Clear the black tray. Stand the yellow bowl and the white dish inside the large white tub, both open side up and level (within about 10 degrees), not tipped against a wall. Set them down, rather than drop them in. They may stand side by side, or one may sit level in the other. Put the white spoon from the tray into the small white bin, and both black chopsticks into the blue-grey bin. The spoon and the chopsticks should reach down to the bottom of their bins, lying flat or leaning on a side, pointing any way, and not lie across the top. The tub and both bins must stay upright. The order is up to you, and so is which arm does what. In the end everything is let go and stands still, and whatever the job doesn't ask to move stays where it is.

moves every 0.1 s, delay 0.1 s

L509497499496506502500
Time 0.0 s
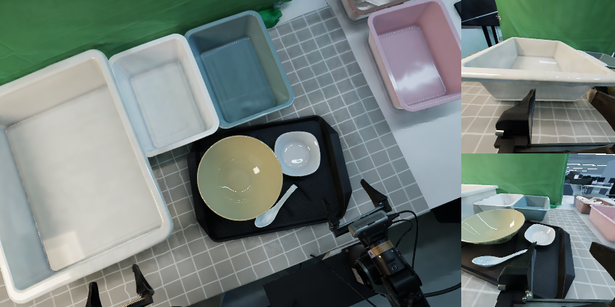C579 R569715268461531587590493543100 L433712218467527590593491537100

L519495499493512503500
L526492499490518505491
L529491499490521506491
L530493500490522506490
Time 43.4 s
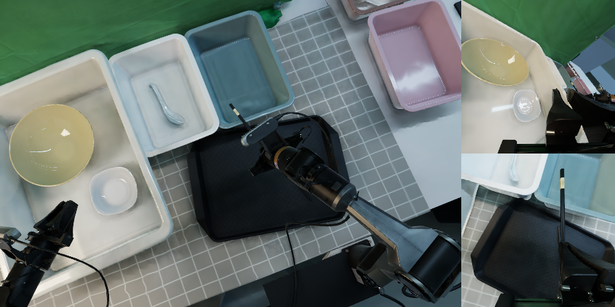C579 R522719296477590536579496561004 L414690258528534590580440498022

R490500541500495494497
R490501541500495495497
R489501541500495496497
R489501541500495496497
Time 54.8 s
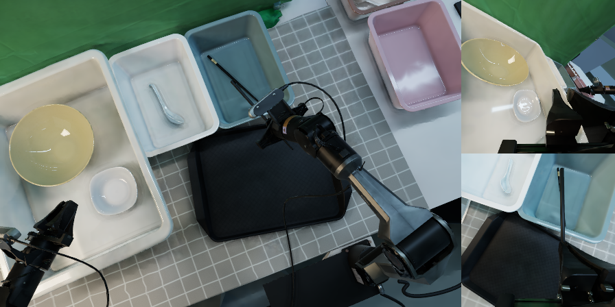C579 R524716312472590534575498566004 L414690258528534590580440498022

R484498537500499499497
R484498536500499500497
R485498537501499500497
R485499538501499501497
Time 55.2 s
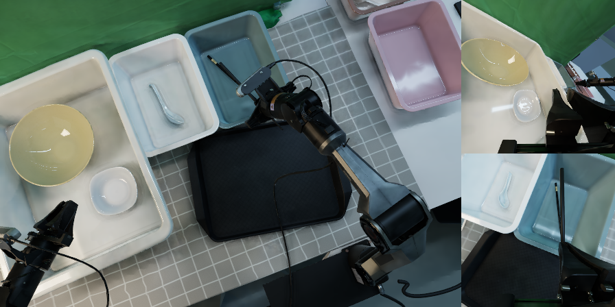C579 R517715324471589535573497568004 L414690258528534590580440498022

R485499536501498501497
R484506535501499502497
R482514535502500503497
R484517532502501504497
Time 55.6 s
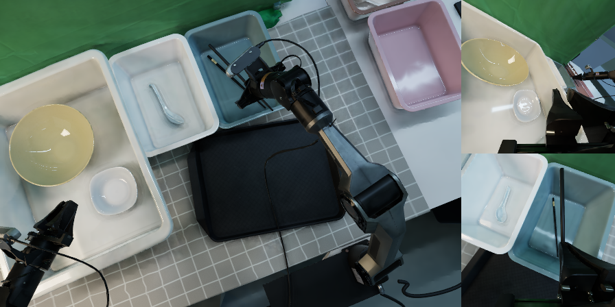C579 R511714336469588536572497569004 L414690258528534590580440498022

R486528524500503504497
R487534518500504504497
R488537515500505505497
R490540511499505503497
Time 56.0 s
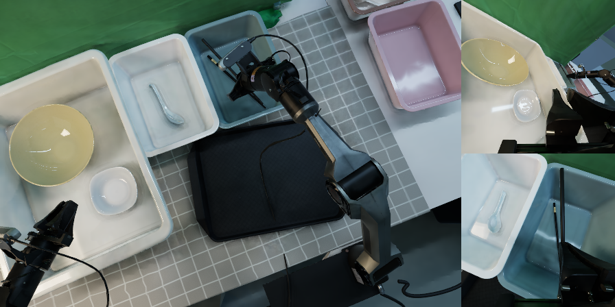C579 R506723343466587537573499569004 L414690258528534590580440498022

R493544506497504501497
R495546503496503500497
R497542501496502499497
R498537501497502499497
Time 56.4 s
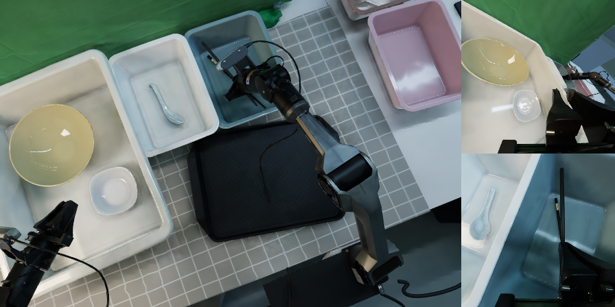C579 R504735346467587536575501566004 L414690258528534590580440498022

R499526500
R499516500
R500510499499501500517
R500507499499501500517
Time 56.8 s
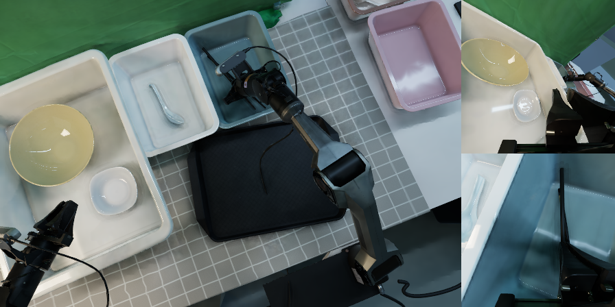C579 R504742346468588535576502565006 L414690258528534590580440498022

R500506499499501500512
R500506499
R500506499
R500505499
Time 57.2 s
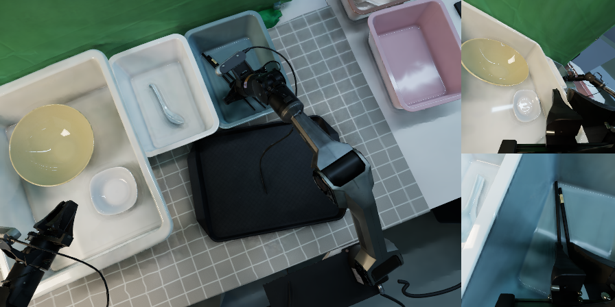C579 R504743346468588535576502565020 L414690258528534590580440498022

R502490498501501501500
R504474496503500502500
R509460490504500503500
R511449486505500503500
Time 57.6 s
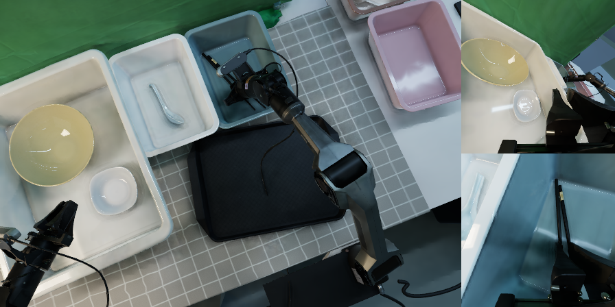C579 R505741344468588535576502565020 L414690258528534590580440498022

R518448474503500502500
R524452465501499500500
R529455459499499499500
R531456456498499498500
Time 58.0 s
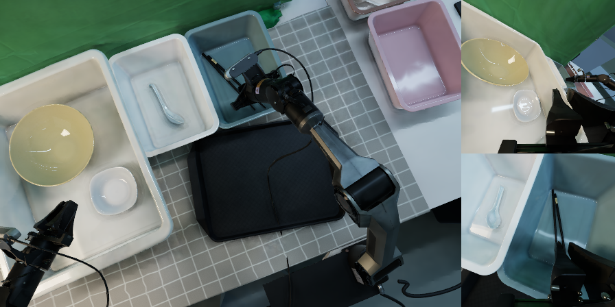C579 R510725336466586537576502565020 L414690258528534590580440498022

R533458455498499498500
R534459455498500498500
R524473470
R515487485
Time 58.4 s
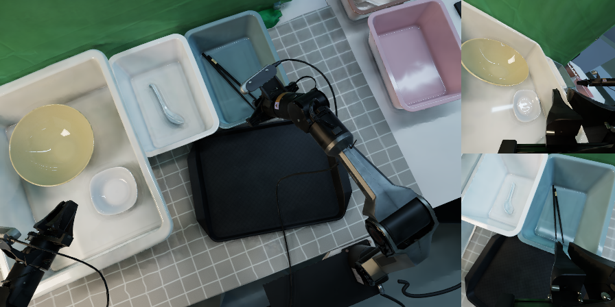C579 R519711321466587536576503565020 L414690258528534590580440498022

R509497496
R507501499
R506499500
R506499500
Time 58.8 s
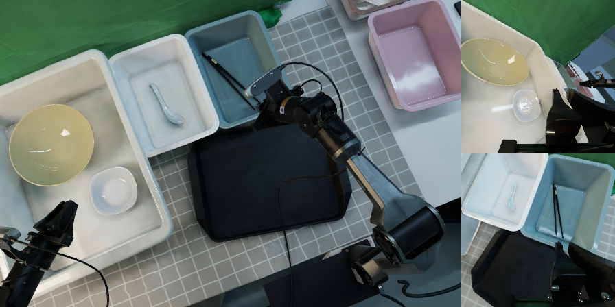C579 R520709319466587535576503565020 L414690258528534590580440498022

R505499500
R504499500
R502499500
hold
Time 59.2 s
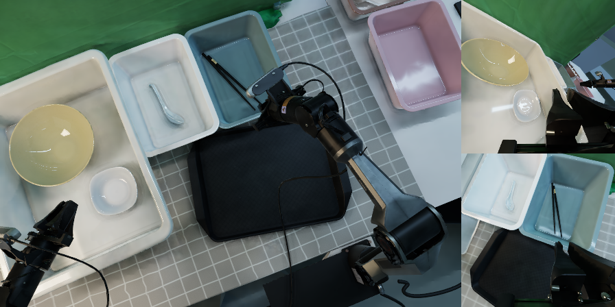C579 R521709319467588535576503565020 L414690258528534590580440498022

hold
hold
hold
hold
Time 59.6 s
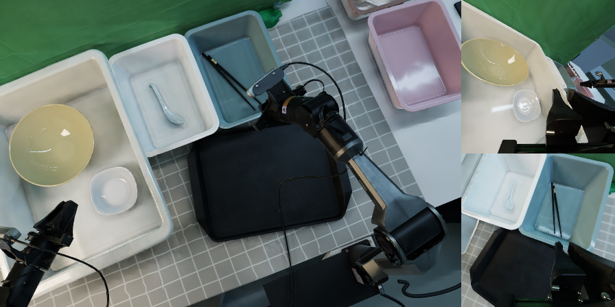C579 R521709319467588535576503565020 L414690258528534590580440498022

hold
hold
hold
hold
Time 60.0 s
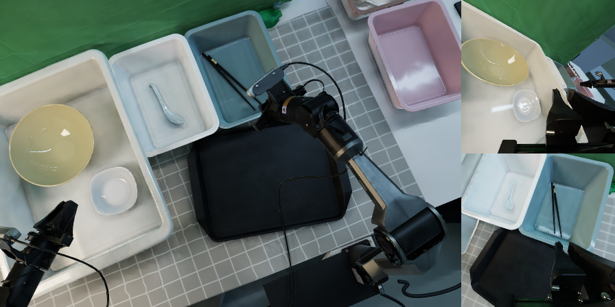C579 R521709319467588535576503565020 L414690258528534590580440498022

hold
hold
hold
hold
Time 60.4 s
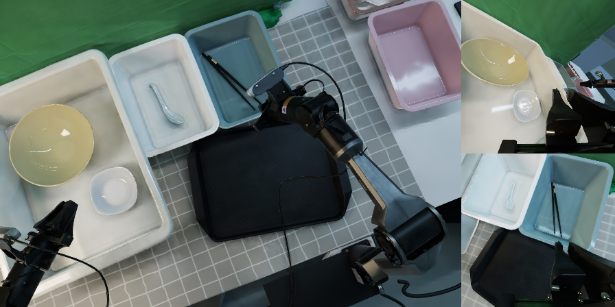C579 R521709319467588535576503565020 L414690258528534590580440498022

done
